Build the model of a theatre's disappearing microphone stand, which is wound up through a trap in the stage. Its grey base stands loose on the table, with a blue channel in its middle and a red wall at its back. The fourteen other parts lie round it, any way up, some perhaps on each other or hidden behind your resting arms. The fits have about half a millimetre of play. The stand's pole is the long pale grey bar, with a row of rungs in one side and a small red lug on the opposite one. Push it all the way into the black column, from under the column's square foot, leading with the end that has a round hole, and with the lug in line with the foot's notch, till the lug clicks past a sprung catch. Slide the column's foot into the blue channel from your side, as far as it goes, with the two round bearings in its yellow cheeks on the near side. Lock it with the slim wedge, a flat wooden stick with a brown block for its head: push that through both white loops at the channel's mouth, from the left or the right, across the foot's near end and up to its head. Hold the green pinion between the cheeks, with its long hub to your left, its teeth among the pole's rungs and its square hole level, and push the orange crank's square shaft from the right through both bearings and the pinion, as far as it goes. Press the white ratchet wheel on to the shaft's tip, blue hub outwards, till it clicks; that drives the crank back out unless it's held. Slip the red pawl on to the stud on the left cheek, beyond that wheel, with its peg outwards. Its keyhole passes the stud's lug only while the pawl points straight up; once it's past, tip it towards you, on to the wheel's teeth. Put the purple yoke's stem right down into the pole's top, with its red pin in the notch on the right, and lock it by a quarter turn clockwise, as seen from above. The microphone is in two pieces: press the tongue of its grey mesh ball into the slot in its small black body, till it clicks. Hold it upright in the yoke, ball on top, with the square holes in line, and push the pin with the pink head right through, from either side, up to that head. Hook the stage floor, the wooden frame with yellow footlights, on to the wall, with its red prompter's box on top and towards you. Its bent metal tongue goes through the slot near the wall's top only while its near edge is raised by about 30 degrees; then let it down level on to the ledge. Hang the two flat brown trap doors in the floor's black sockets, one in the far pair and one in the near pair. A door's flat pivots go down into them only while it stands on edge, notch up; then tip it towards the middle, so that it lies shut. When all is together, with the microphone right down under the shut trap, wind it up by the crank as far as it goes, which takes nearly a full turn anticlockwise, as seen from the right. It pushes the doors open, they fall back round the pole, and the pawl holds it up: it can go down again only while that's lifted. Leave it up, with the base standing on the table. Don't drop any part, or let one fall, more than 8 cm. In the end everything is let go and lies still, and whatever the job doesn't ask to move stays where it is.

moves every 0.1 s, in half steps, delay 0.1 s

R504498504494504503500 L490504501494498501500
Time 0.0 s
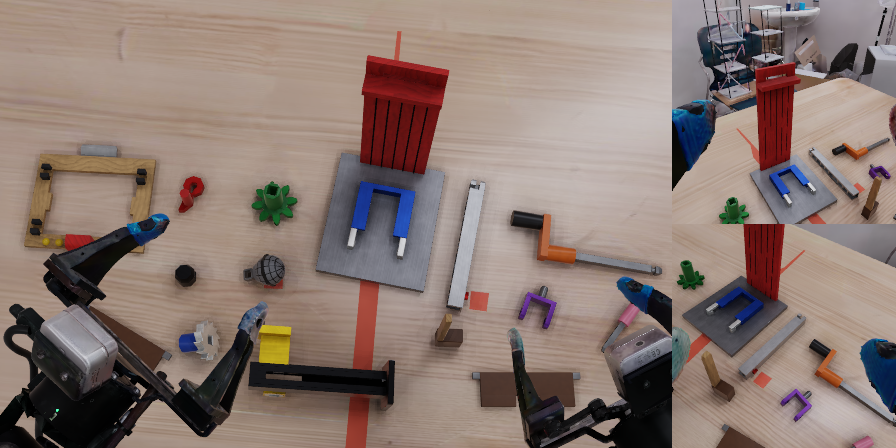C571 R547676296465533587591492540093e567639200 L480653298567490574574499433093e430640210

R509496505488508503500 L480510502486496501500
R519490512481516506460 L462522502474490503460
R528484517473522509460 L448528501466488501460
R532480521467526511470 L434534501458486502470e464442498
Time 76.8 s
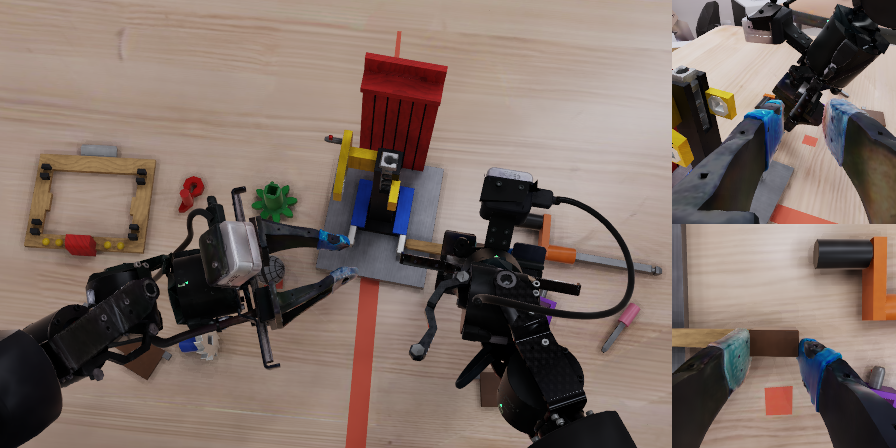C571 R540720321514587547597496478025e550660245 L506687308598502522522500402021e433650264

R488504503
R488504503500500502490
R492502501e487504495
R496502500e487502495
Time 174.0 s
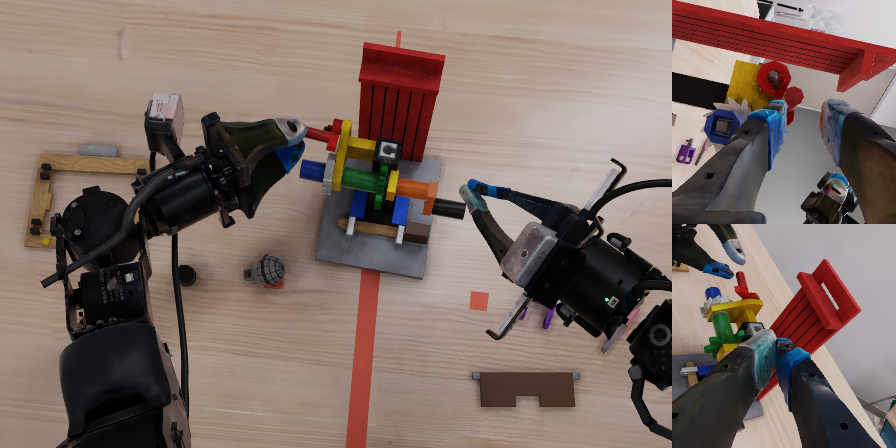C571 R526668318431517570555450567000e586637240 L494686338584514552504402521018e463661262

L483500492
L483498494
L483498494
L489498495
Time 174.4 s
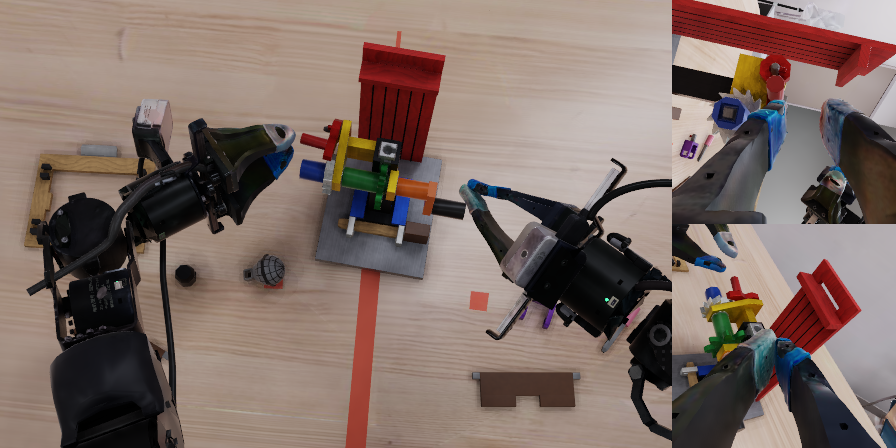C571 R526668318431517570555450567000e586637240 L491685337584514552504402521018e462661261

L494500499
hold
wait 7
R506512497493502495500
R513522493487502489500
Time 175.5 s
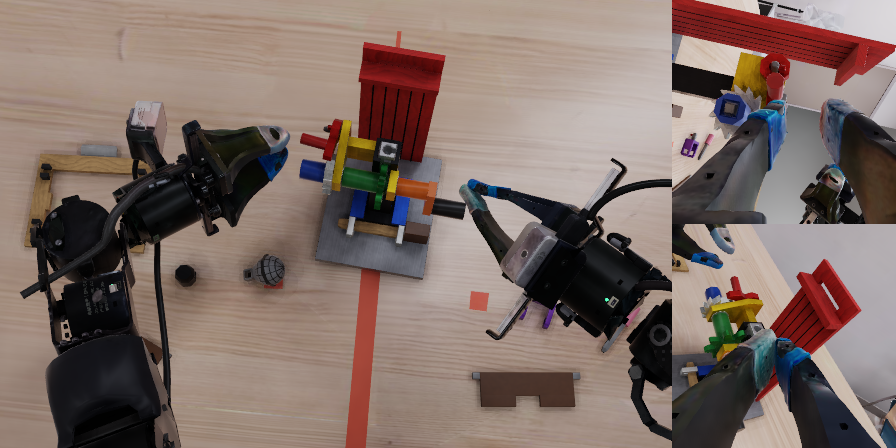C571 R527669319432519571555450567000e586636239 L490685337584514553503402521018e462661260

R525540485474502479540
R532554481465504469540
R538560478460504464538
R538560478458504462518
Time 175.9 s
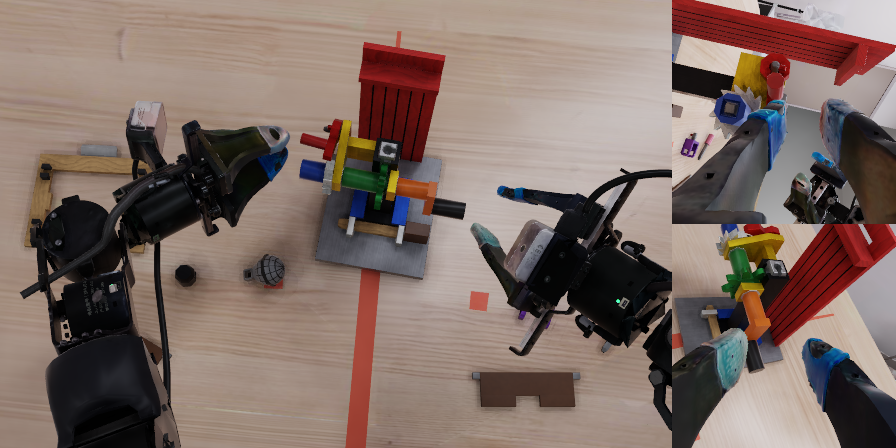C571 R533680315441548565548457576043e588633239 L490685337584514553503402521018e462661260

R538562480458504462506
R538562480458504462500
R538562480458504462500
R540564480458504462500
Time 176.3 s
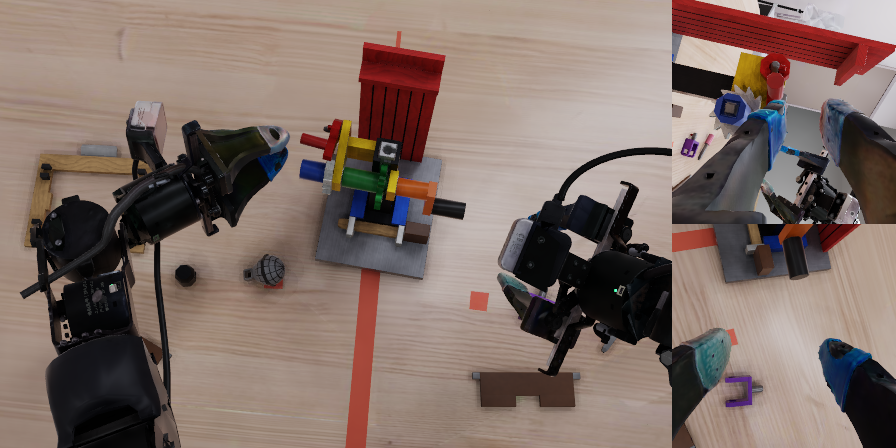C571 R542694311462580546541470586049e587633243 L490685337584514553503402521018e462661260

R542564482456506462500
R542564482456506460500
R541558484460506462500
R539556484462506466500
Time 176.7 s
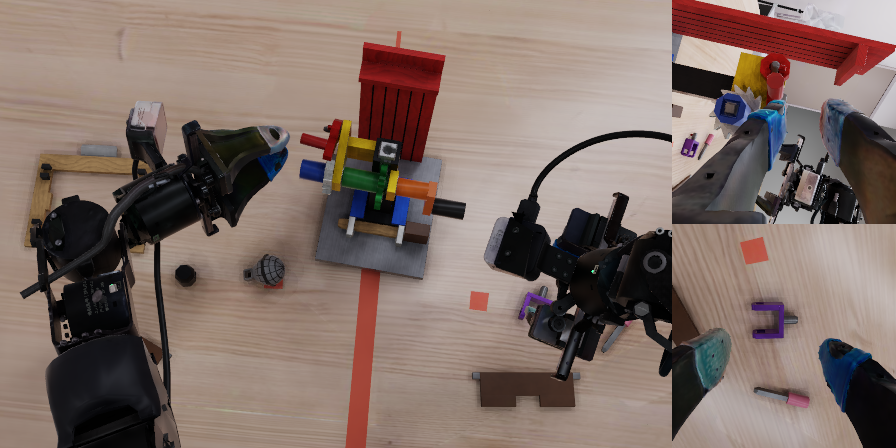C571 R550707306488598519539487591049e582638251 L490685337584514553503402521018e462661260

R531542489471504475500
R521530494480502482500e482498540
R512514499491500491500e495490527
R509502505
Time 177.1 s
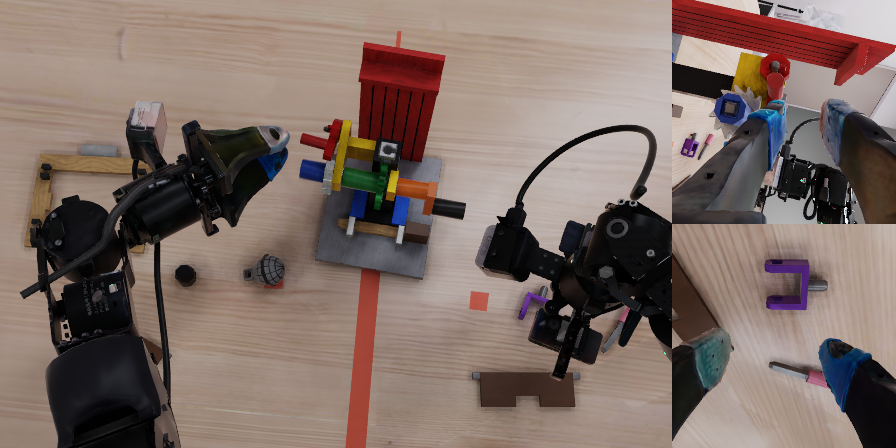C571 R554714303502600503539496592049e578640257 L490685337584514553503402521018e462661260

R503498506
R500498504
R500498504
R500498504
hold
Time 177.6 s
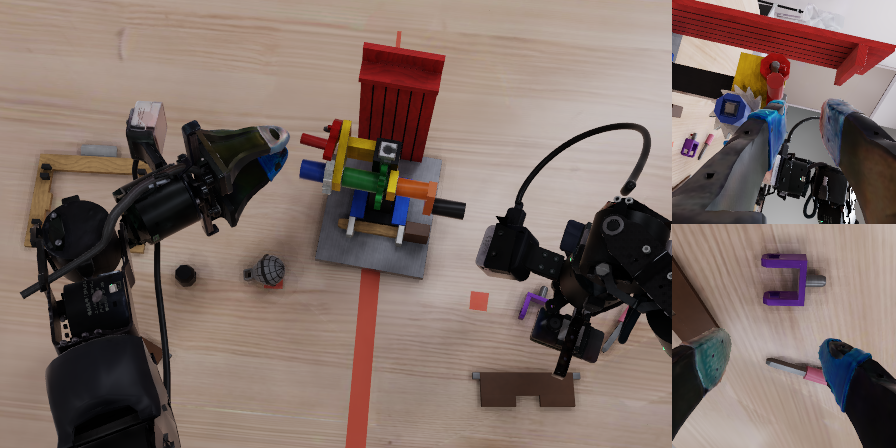C571 R555714304502600503538496592049e578640258 L490685337584514553503402521018e462661260

hold
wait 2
R500520502500502500495
R500536504500502500495
R502540502
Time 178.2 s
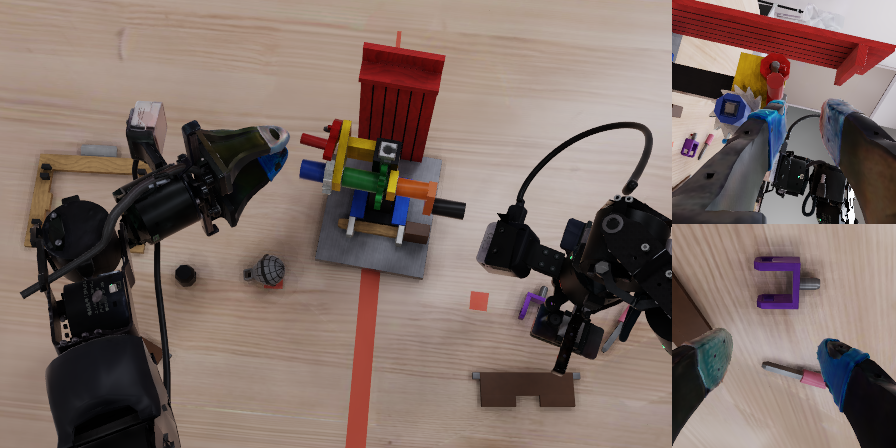C571 R555717306502600504540495592045e577640259 L490685337584514553503402521018e462661260

R502534498
R501528494
R499524492
R501522492
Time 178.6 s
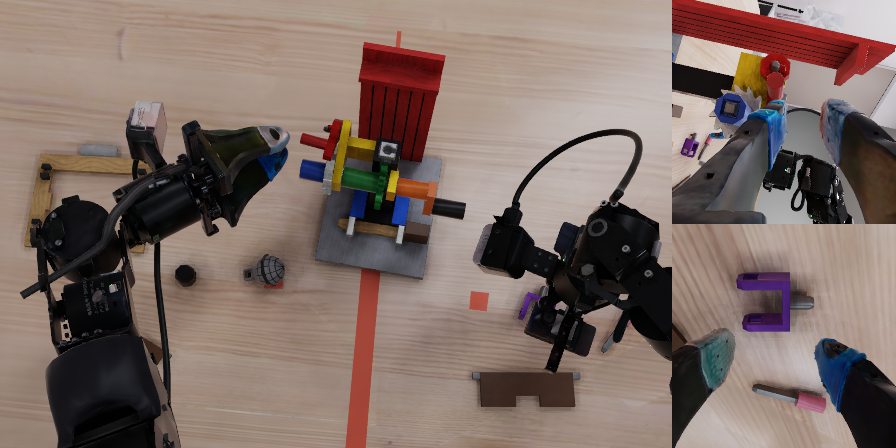C571 R555722306502600505540495591044e574642260 L490685337584514553503402521018e462661260

R501520492
R501520494
R499520492
R499516492
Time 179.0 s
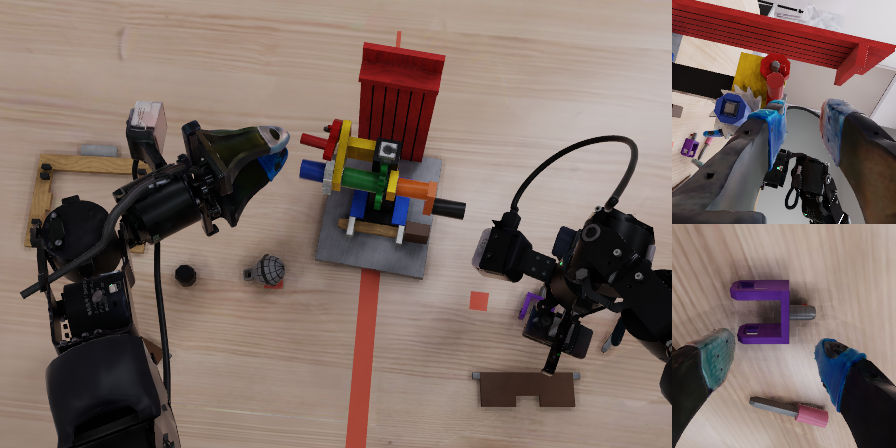C571 R555725306502600505540495591044e572643261 L490685337584514553503402521018e462661260

R499510492498500500460
R499506494498500500460
R499506494498500500470
R499504494498500500472
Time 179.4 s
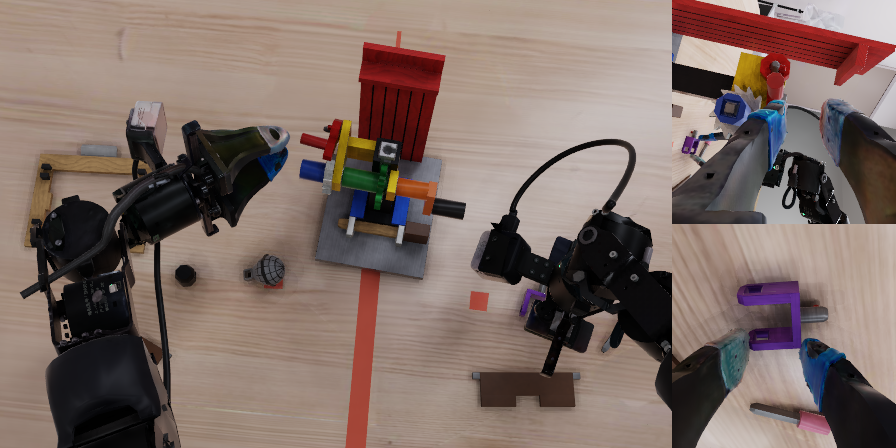C571 R555726306502600504540495591028e572644261 L490685337584514553503402521018e462661260

R497504492498498500472
R497504492498498500472
R499504494
R499504494
R499504494
R499504494
R499504494
R499504494
R499504494
R499504494
R499496494 L498508496499502508500
R499488494 L497514494500502516500
R493466491 L493528491501504534500
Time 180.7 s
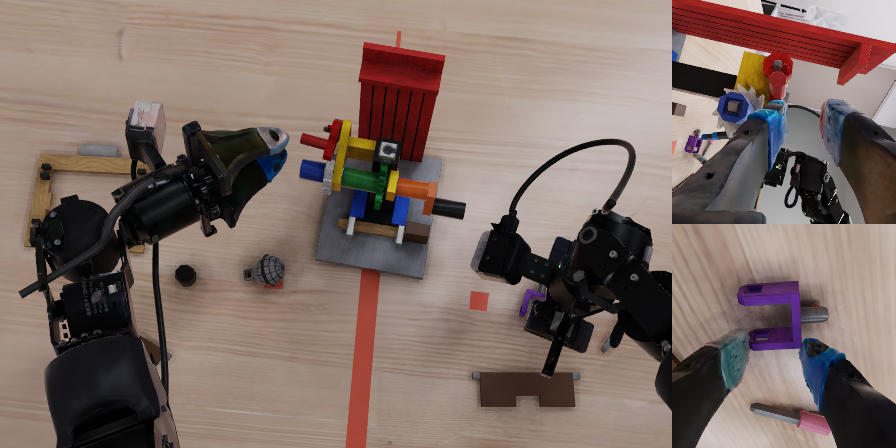C571 R555725305502600503540496592028e573643260 L490686336584518552508403521018e461662259

R493448489 L489540487501506546500
R480430480501500506490 L483542488503506554500
R470422467499502510490 L477542490508506556500
R465416455499500510490 L473536495512508555512
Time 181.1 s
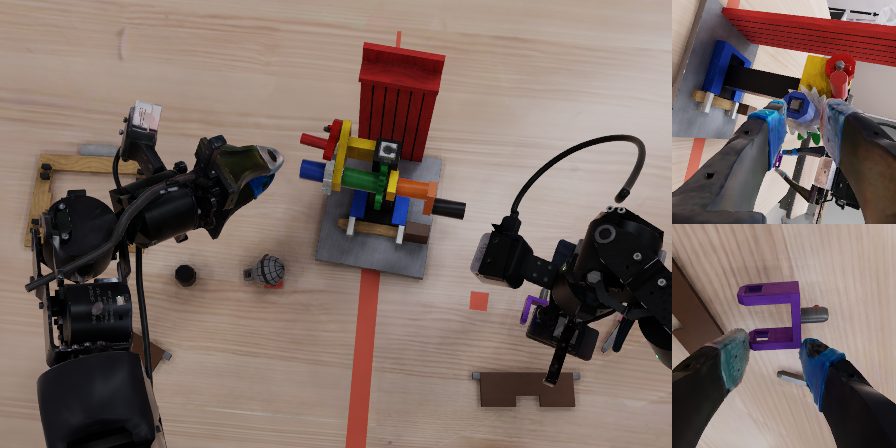C571 R552713300499600501541500591028e579639256 L487695334573546550543412518018e459662256

R461414450499500510490 L470534497512508555512e468500483
R459414448497500512490 L466524501516508555507e464500484
R460414448497500512490 L464520502518510556500
R465420451499500510490 L467510507522510554500
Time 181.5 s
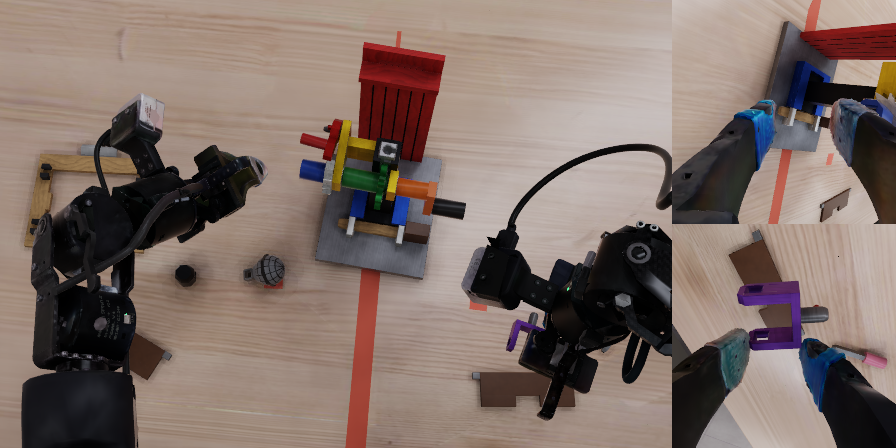C571 R544697289491600498543506590028e585633250 L480702334553567553575435508029e454663253

R467426455499498508490 L469502511525512552500
R477444468501498506490e516468494 L471494513527514549500
R484460482e512470499 L473490515527514548500
R493480493 L482482518529516545500
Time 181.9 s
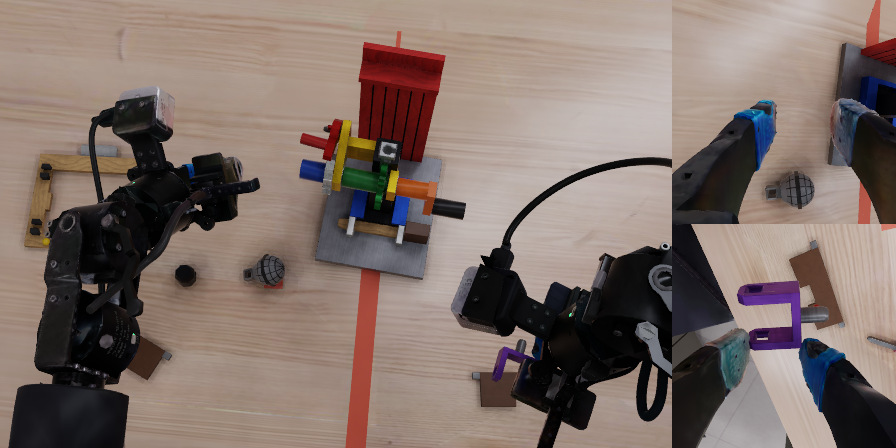C571 R540686282486599497543509590028e589628248 L473702337531571562594466492029e450662251

R496492498 L488476517531518545500
R500496500 L496470519533520543500
L502466516534522541500
L512462515536524541500
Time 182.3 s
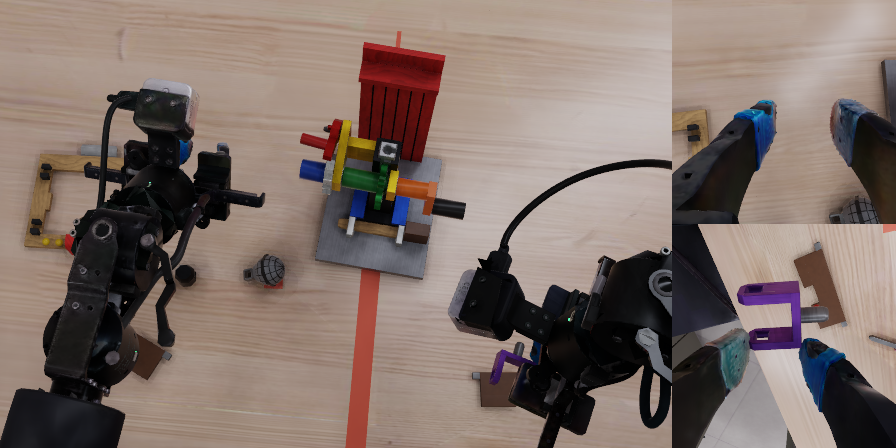C571 R539685282486599497543509590028e589627248 L471696341519563575597501475029e447661250

L517462512534526539500
L529460507534528535500
L533458505536530535500
L544460500535532533500
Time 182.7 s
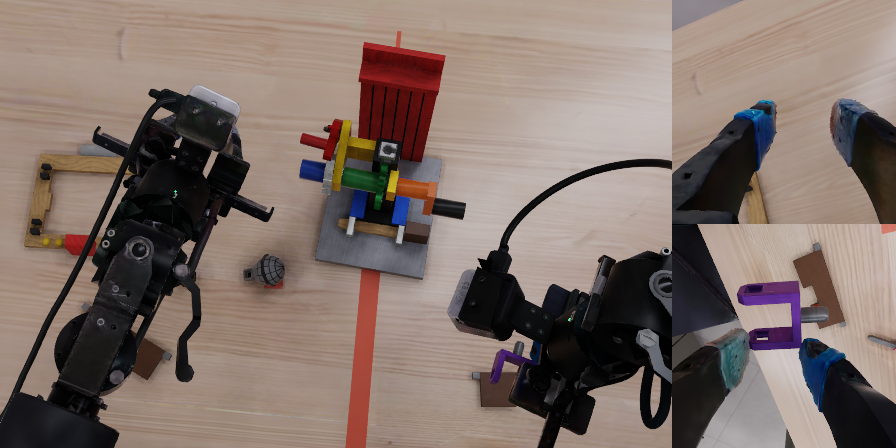C571 R539685282486599498543508590028e589626248 L475688343519547586586534463029e443660249

Re502490504 L550460495535532531500
Re502490504 L559462486535536529500
L562466480535538529500
L565472471533540527500
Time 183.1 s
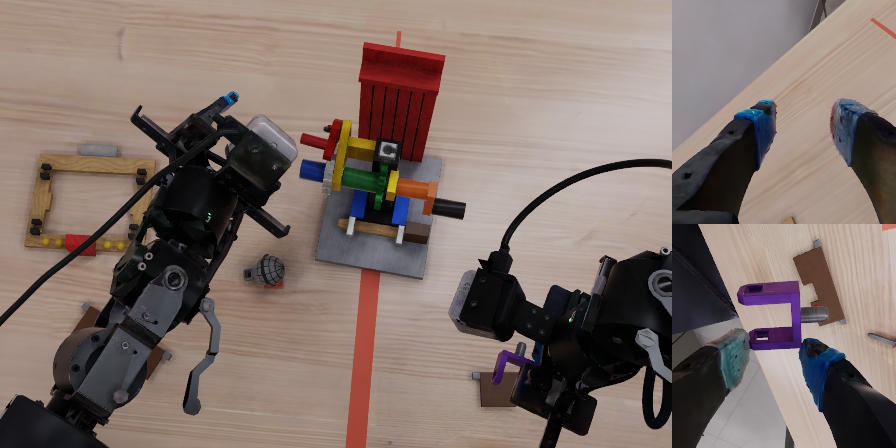C571 R539685282487599497543508590028e590625248 L485680342532529590566562457029e439659249

L569474465533540525500
L572478456532542523500
L575482450530544521500
L574488440530544521500
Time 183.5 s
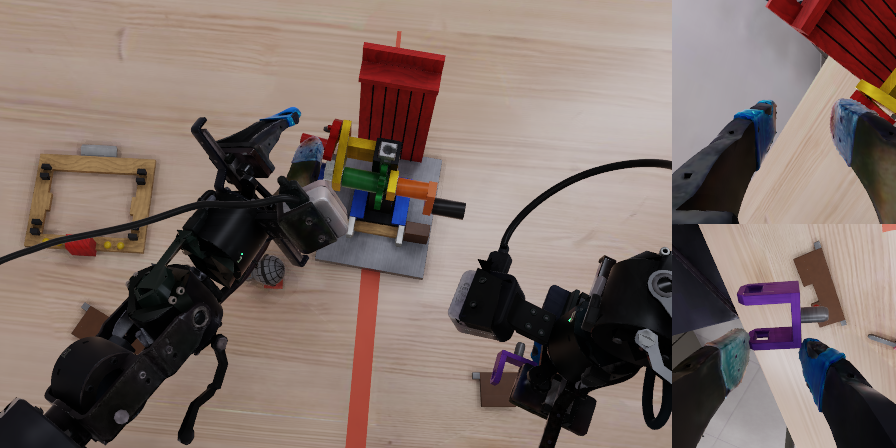C571 R539685282486599497542508590028e590625248 L498676333554516583541581457029e436657249

L574490434530546519500
L571498424528548519500
L566502421528548517500
L562508413526550517500
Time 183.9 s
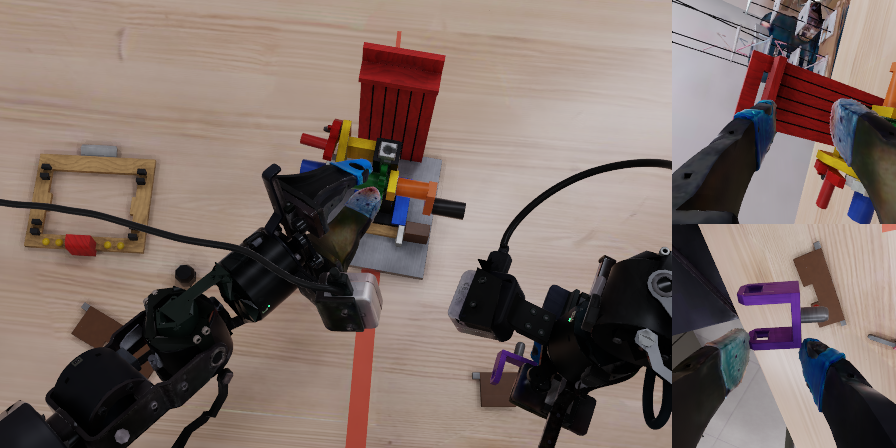C571 R539685282486599497542508590028e590625249 L512675319577509563516593467029e434655250

L555514408524550518500
L546520401522550516500
L542522395522552514500
L530524400520550514500
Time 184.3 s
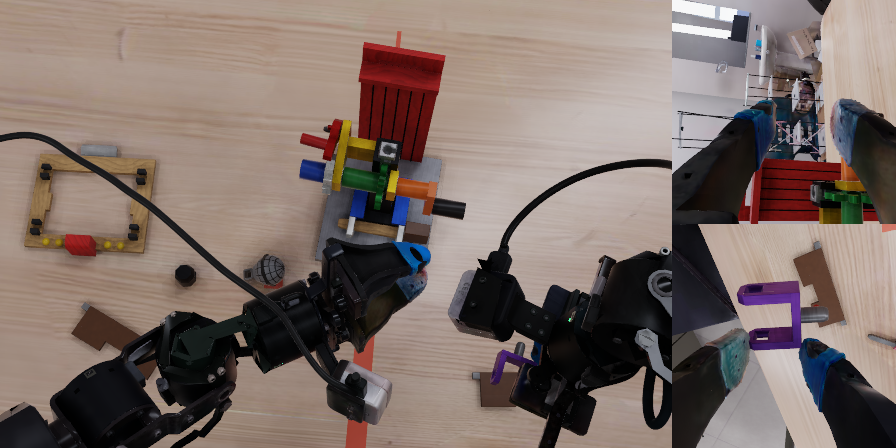C571 R539685282486599497542508590028e590625249 L522679299594511534495598481029e432654251

L523528405517548512500
L513522430513534509500e502502498
L507518455509522507500e504504496
L504508481504510504500
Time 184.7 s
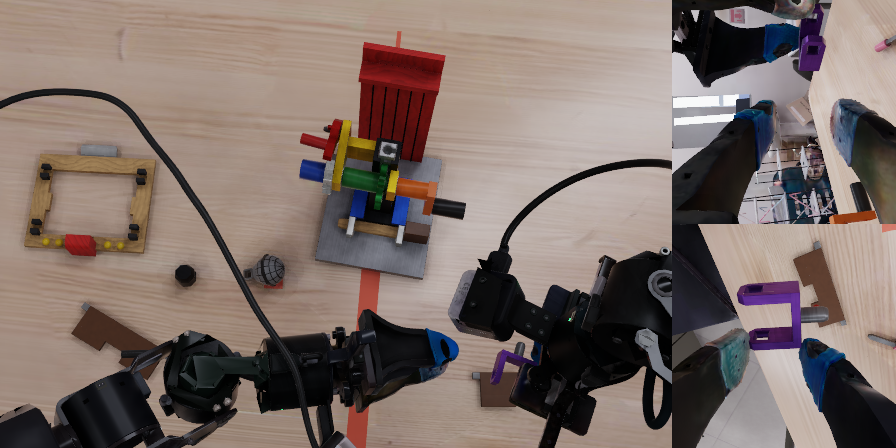C571 R539685282486599497542508590028e590625249 L525683285598515510485599494029e431653252

L503504494
hold
hold
hold
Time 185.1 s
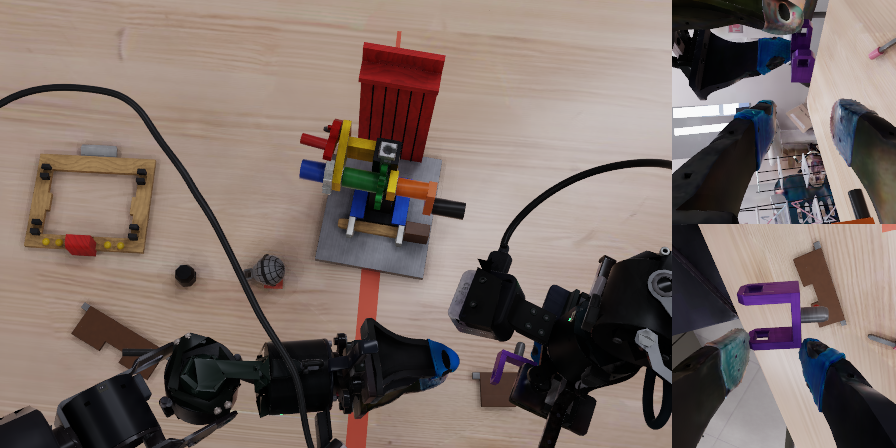C571 R539685282486599497542508590028e590625249 L525683284598516509485599495029e432654252

hold
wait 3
L516502498500492500500
L530506497500486502500
L531506493498486500500
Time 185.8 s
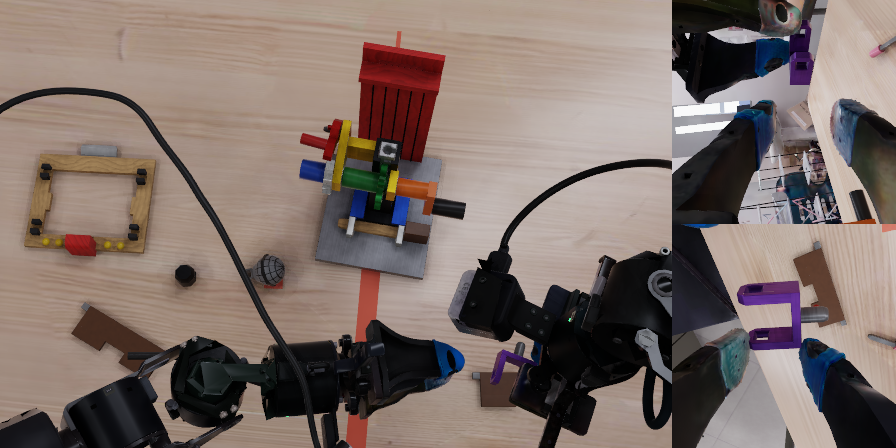C571 R539685282486599497542508590028e590625249 L528684284598517513484599495029e433655251

L523502494498492498500
L518502498
L516502502
L515504505
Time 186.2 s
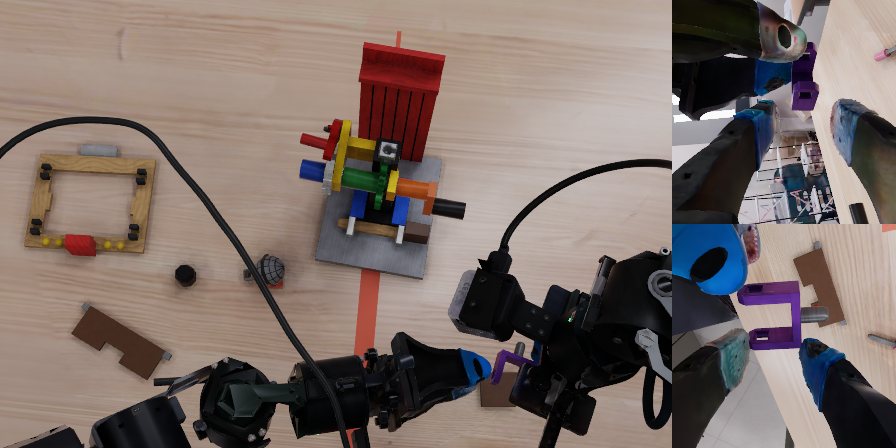C571 R539685282486599497542508590028e590625249 L532684282598515516485599494029e436657250

L515504505
L513504507
L513504507e508500515
L509502505500498502471e503498514
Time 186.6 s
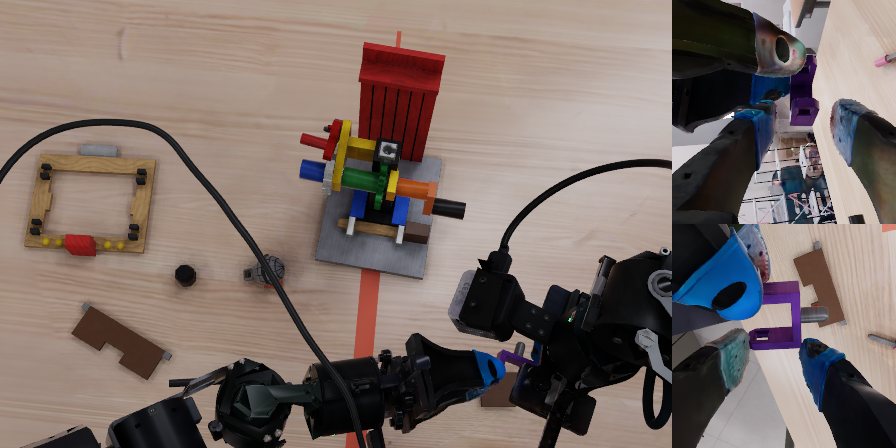C571 R539685282486599497542508590028e590625249 L535685283597516516485599493029e438658251

L502500504502498502471
L500500504500498500484
L498502504500498500487
L500500504500498500487
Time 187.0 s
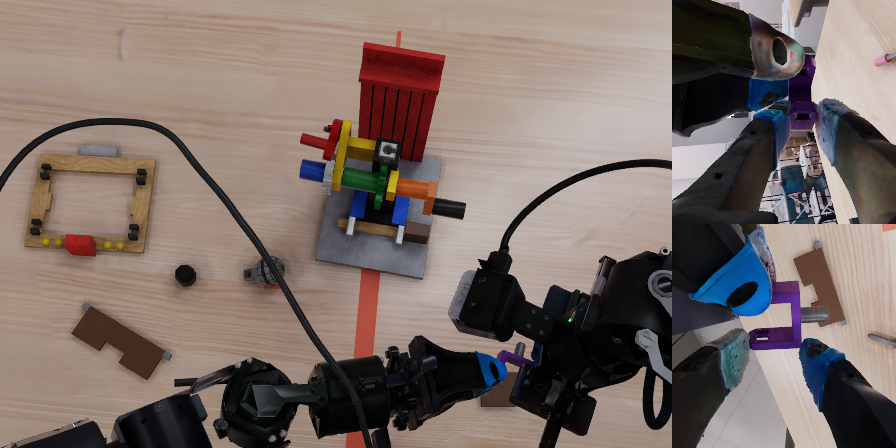C571 R539685282487599497543508590028e590625249 L536685283597516516485599494014e439658252

L498500504500498500487
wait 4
R500500500498500502514
R500500500498500502511
R500500500498500500509
hold
hold
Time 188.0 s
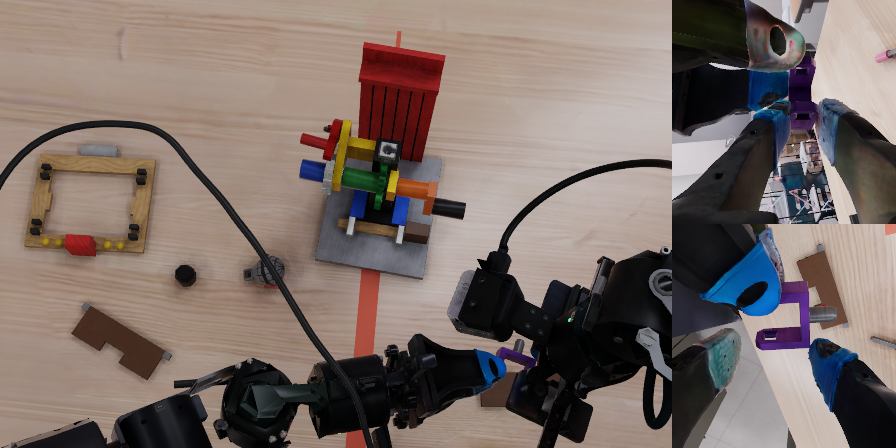C571 R539685282485599497543509590038e590625249 L536685283597516518485599494014e439658252

hold
R508466501
R512432503
R507446507
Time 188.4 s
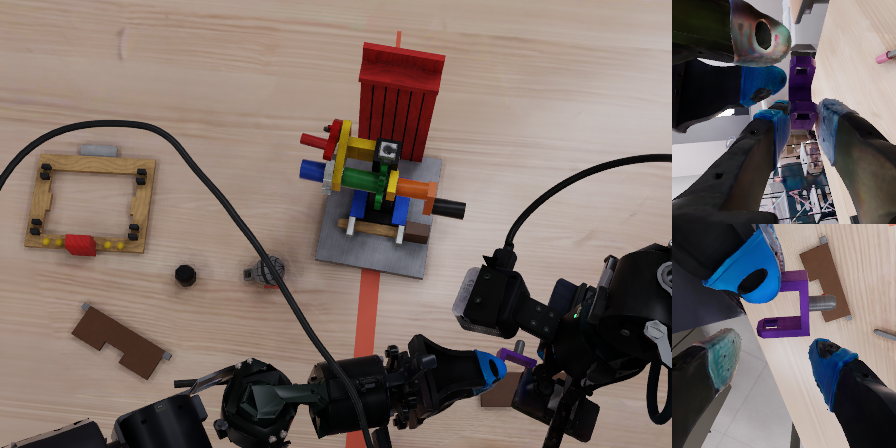C571 R540679281486599494543511589038e590624248 L536685283597516517485599494014e439658252

R501480506
hold
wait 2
L491494507494494497490
L479488514489488493490
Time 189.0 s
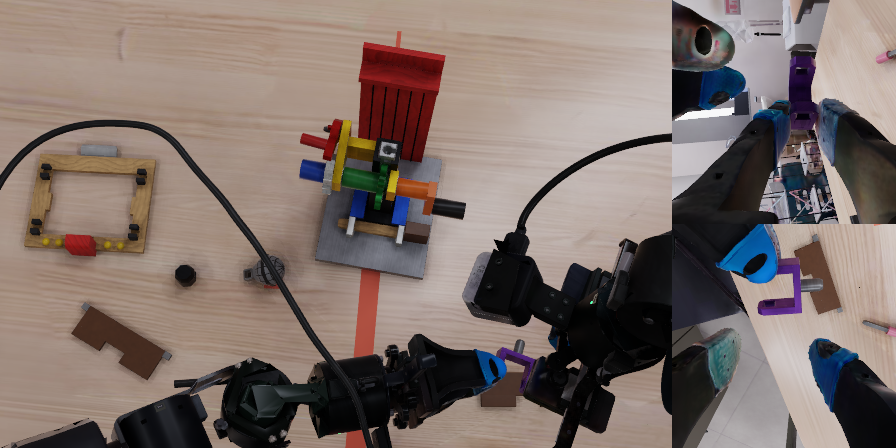C571 R541676282486599496543509590038e591622248 L535685284597515518486599492014e438657251

L461480528481478488490
L450474537472470481490
R498504504507500505500 L446472546468464477490
R497508508511498511500 L447474548466462477490
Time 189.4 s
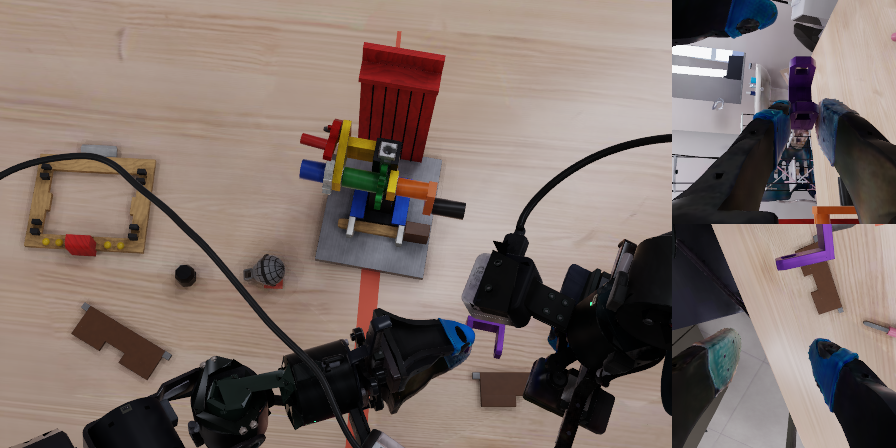C571 R540676283485599498543508590038e591621247 L527680292593509535502596472014e434656248

R493516515520494520500 L451474547466462477490
R490522521527492527500 L455476547466462477490
R492526519532492533500 L460480546465462475490
R490530521534492537500 L464484546463462476490
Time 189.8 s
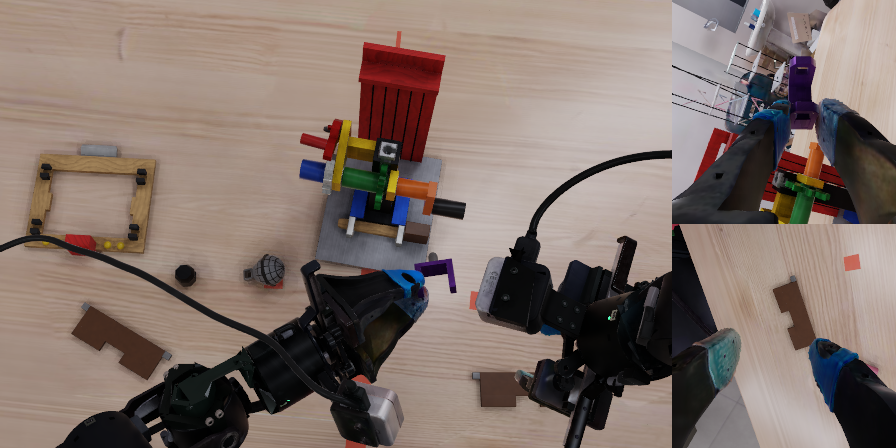C571 R537679288465592517536496593038e593619241 L517676302581506558527584453014e432655243

R496534519532492535500 L470486545463462476490
R494536517530490535500 L476484543465464475490
R496536519532492535500 L480488542465462475490
R496536521532494535500 L484490544465462475490
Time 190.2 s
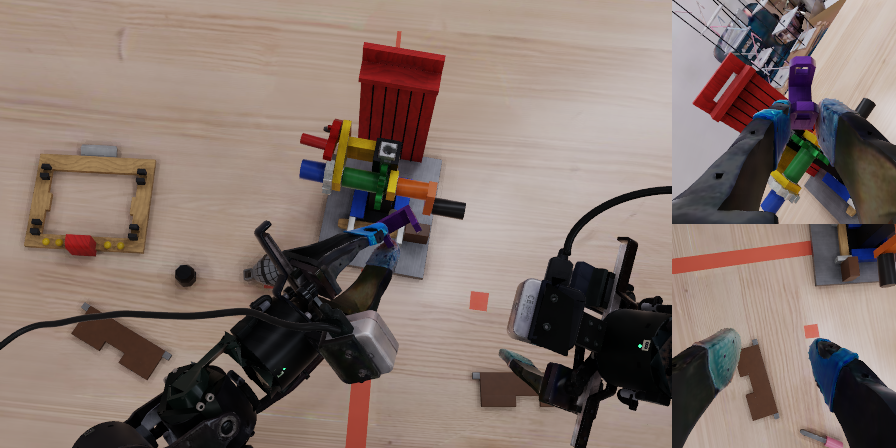C571 R536683293441572536533480592038e593619237 L511674312564512576554563445014e436657239

R494536521532492537500 L490492543465462473490
R494538523534492537500 L492494543465462475490
R496538522534492535500 L496496543465462473490
R496538521534492535500 L500494544467460473490e577522504
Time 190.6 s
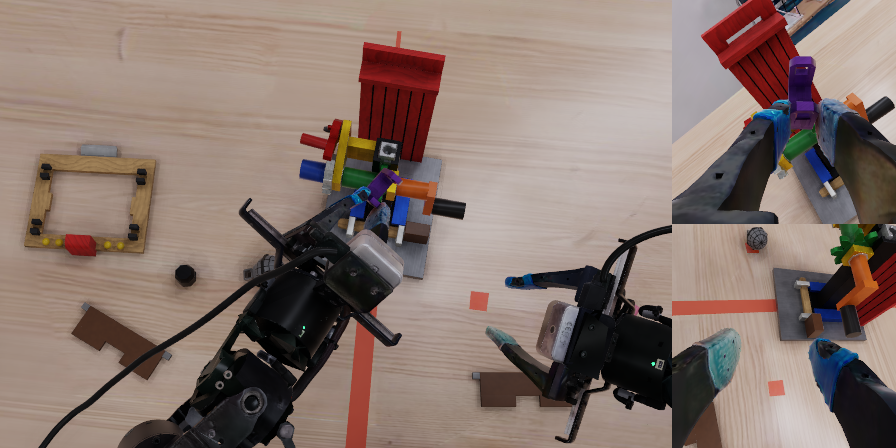C571 R533687299422541547534465587038e589629240 L510674320544525586578537449014e447661239

R498536520533494531500e450586519 L504498544465460473490e582520516
R500536518529494527500e440584524 L508504543465462473490
R502524518520498522500 L514508543468464477490
R503520514513500513500 L520516538470466477490
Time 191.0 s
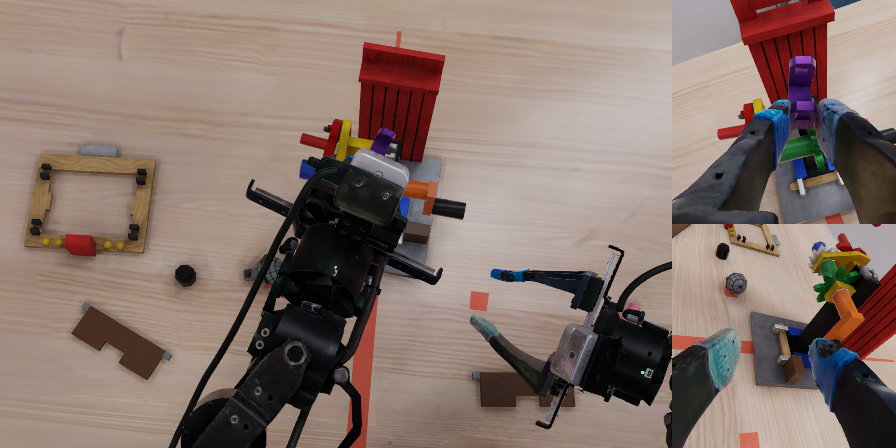C571 R531692301413514548538457582038e581642244 L511675328526541588594512467014e460664243

R505508510509500505500 L519522526478474482490e535496543
R504506504 L514530517485484489490e510496537
L507526509494494499490
L504522502
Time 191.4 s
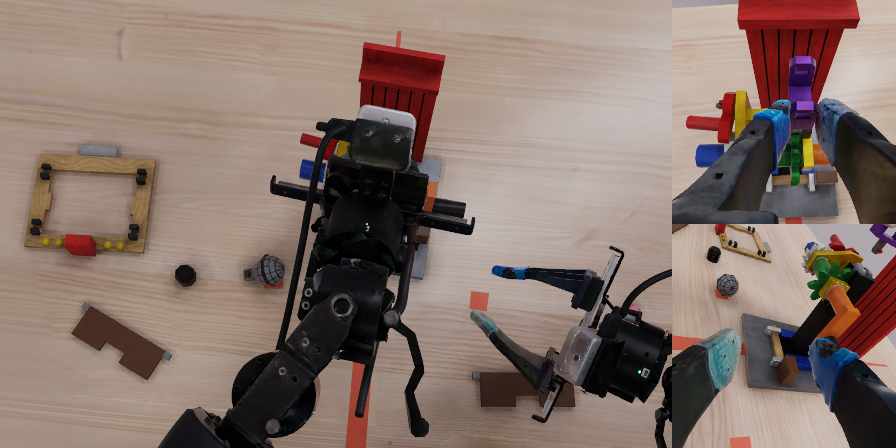C571 R532693303413510549539455580038e577646247 L513680333518550585598500479014e467664248

L504510500
L502504498e493500507
Le493500507
hold
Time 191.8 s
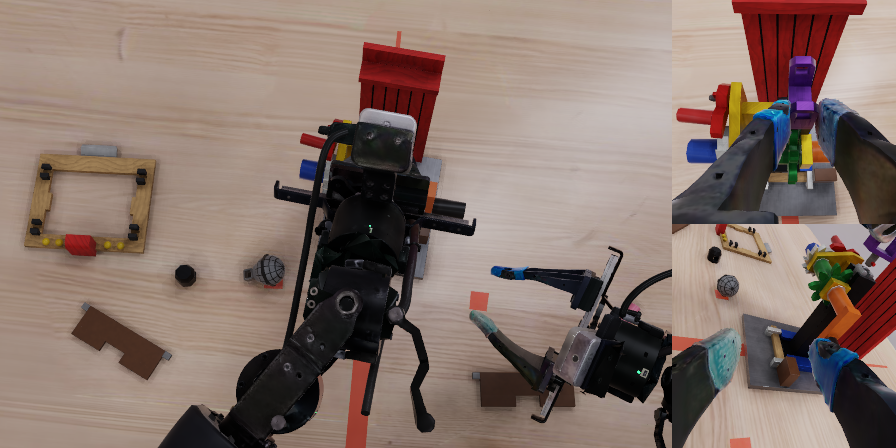C571 R532694302413510548539454580038e577646247 L514681333518550585598499480014e467664249

hold
hold
L500502504502500502490
L499504508502500504490
L499504506
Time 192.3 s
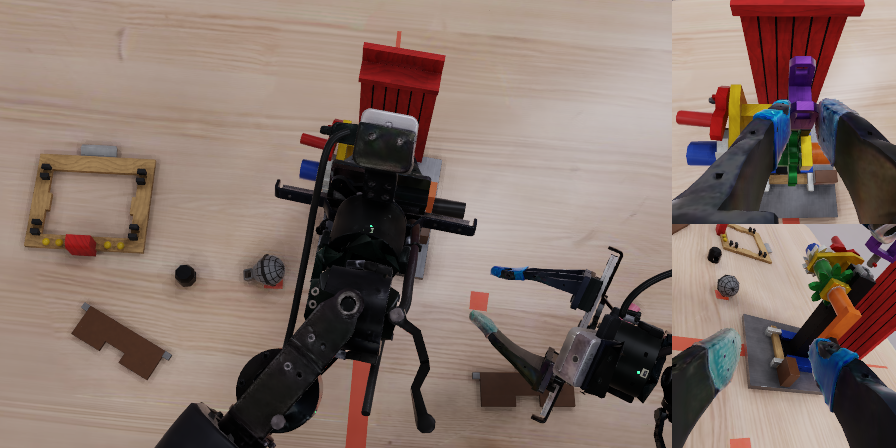C571 R532693302413510548539454580038e577646247 L514682333518549585598500480014e467664249

hold
hold
hold
L498500502502502500490
L498502502
